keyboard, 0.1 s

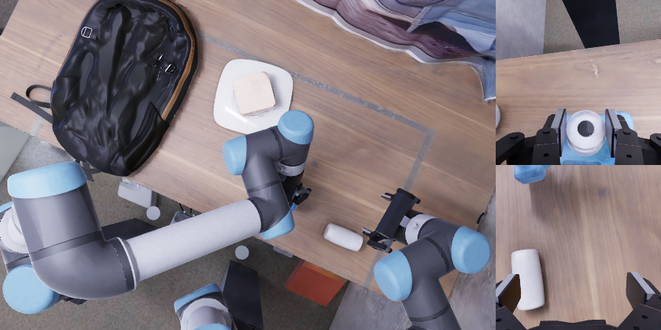R 302 1042 -61, -30 94 17, 51 1 86, 85. L 88 1147 -30, -5 83 -56, -88 23 42, 31. Camera 1252, 0 100 5, 100 0 0

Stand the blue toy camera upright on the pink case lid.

L> a1 r1 w3 i1 e1 l1 x31
